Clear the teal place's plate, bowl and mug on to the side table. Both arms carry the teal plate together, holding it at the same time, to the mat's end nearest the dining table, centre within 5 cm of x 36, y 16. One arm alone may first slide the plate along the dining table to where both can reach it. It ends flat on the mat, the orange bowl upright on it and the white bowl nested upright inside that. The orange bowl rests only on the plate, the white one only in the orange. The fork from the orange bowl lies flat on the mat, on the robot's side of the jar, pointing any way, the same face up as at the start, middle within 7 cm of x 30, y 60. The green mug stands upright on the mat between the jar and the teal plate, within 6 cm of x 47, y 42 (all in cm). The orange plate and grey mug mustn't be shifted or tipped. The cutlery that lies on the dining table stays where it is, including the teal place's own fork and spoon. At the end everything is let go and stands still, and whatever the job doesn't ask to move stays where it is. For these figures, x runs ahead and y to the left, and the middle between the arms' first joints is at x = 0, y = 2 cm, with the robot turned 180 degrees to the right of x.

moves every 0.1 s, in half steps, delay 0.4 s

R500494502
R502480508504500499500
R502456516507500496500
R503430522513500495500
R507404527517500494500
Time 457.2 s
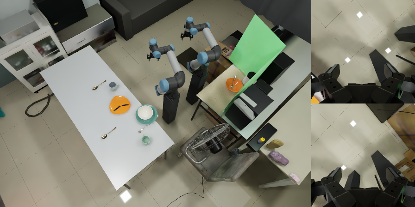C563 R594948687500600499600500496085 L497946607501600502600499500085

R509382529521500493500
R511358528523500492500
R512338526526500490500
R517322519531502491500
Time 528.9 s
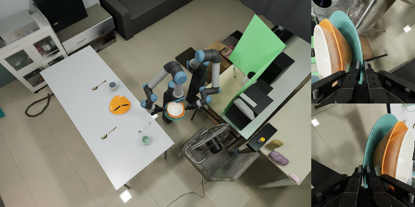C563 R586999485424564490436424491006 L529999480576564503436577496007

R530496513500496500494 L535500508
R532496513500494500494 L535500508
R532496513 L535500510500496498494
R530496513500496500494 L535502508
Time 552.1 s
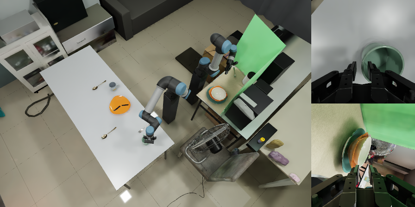C563 R710984592466534412515410460019 L489999396497600500400497508024

L500508502
L500506500
L500508500
L498508500
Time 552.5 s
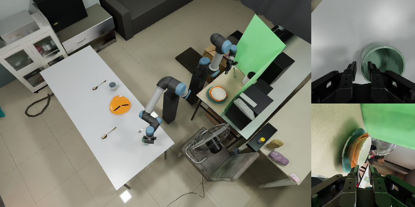C563 R710984592466534412515410460019 L489999396497600500400497508024

L498508500
L500506500
L500504500
hold
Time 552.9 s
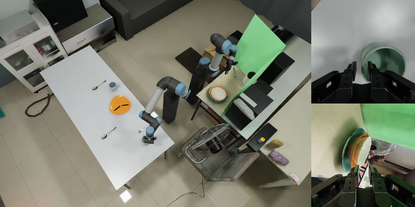C563 R710984592466534412515410460019 L489999396497600500400497508024

hold
hold
L500502500500500500477
L500502500500500500477
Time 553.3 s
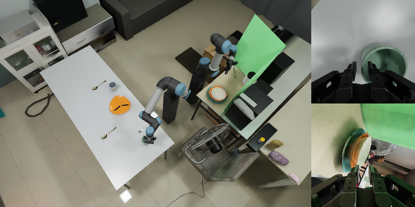C563 R710984592466534412515410460019 L489999396497600500400497508024

L500500500500500500477
L500500502500500500491
L500500502500500500494
L500500502500500500494
L500500500500500500494
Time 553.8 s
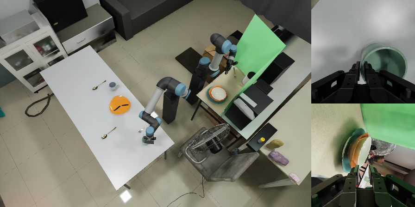C563 R710984592466534412515410460019 L489999396497600500400497508008

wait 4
L500488500
L500476500
L500466500
L498460499
L497468497
L497466497
L497464497
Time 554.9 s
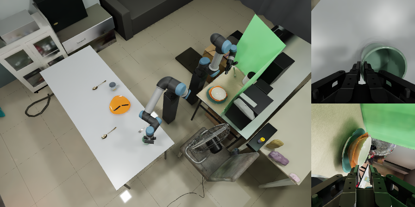C563 R710984592466534412515410460019 L489999396497600500400497508007

L497454497
L497454495
L497464495
L497476495
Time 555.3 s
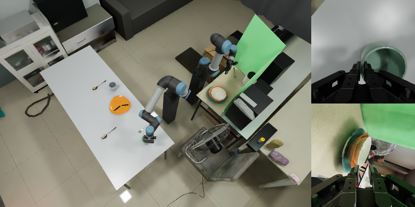C563 R710984592466534412515410460019 L489999396497600501400497508007

L497486495
L497488495
L497488495
L498492499
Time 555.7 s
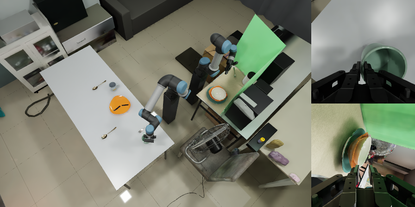C563 R710984592466534412515410460019 L489994396497600501400497508007

L498494499
hold
hold
hold
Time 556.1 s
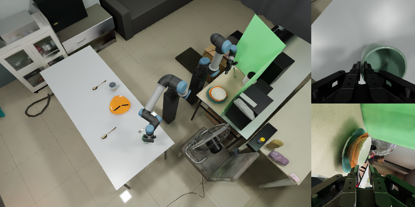C563 R710984592466534412515410460019 L489993396497600500400497508007

hold
L516498500500498500494
L563490497500490500494
L629478496500480500494
L696466504502470500494
L750458522502460500494
L786456552500454500494
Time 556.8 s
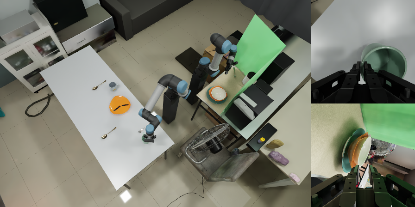C563 R710984592466534412515410460019 L490992396497600500400497507007

L804458585500448500494
L697476567500466500494
L692480589502464500494
L705482623500458500494
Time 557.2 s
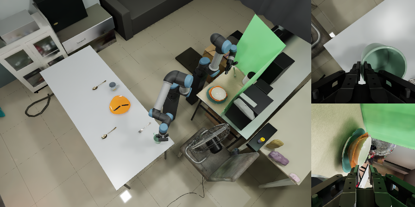C563 R710984592466534412515410460019 L526986397497600500401497487007

L679484611500462500494
L658488626500464500494
L651492649502462500494
L687492702502448500494
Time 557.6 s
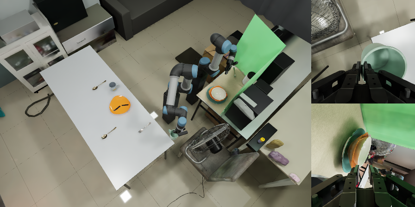C563 R710984592466534412515410460019 L567980412497600499407497463007

L642498688500454500494
L604504664500462502494
L568508630500472502494
L539508583502482501494
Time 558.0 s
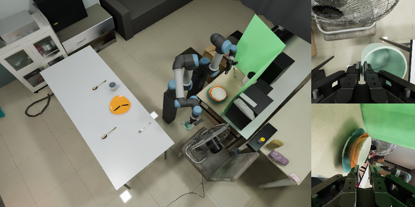C563 R710984592466534412515410460019 L599977437498600498420497440007

L516506539500492500494
L503504512
L499504504
L499504504
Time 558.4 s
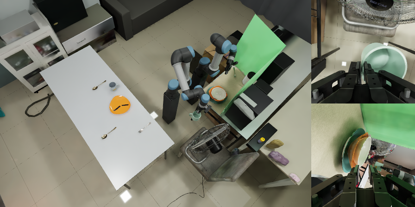C563 R710984592466534412515410460019 L617977465498600497435496424007

L499504504
L501506504
L500504502
hold
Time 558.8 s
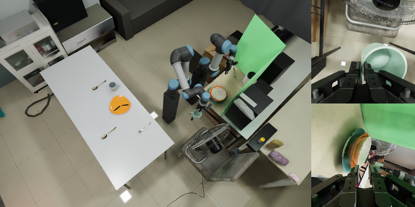C563 R710984592466534412515410460019 L618977467498600496437496423007

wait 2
L509500504502496500494
L538494513502488500494
L581486528500476500494
L623480548500464500494
L653476572500454500494
L672474600500448500494
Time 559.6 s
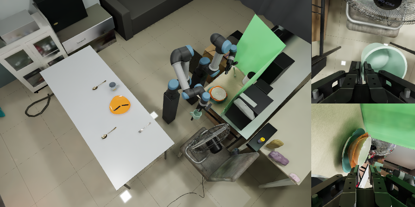C563 R710984592466534412515410460019 L619977468498600497438497422007

L681474627500444500494
L677478653500444500494
L664482668500444500494
L640484672500450498494
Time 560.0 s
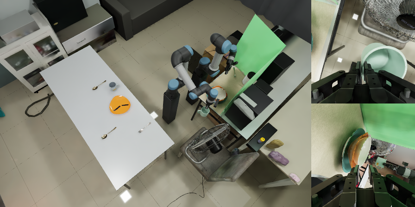C563 R710984592466534412515410460019 L641974478499600497458497409007

L613488662500456500494
L581490633500466500494
L550494587500478500494
L522496540500490498494
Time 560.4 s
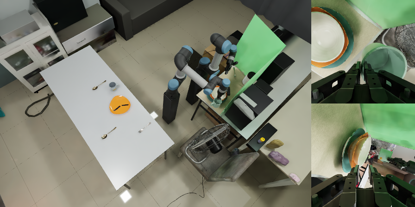C563 R710984592466534412515410460019 L672971506500600497491497400007

L506498509
L504498501
L504498499
L504498499
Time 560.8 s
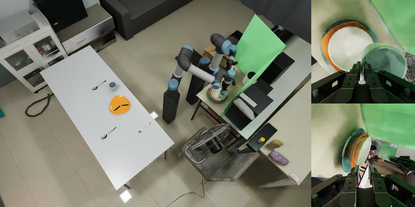C563 R710984592466534412515410460019 L685969527500600497511497401007

L504498499
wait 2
L515500504500496500494
L554506520500486500494
L607516544500472500494
L654532576500460500494
L680550605500450500494
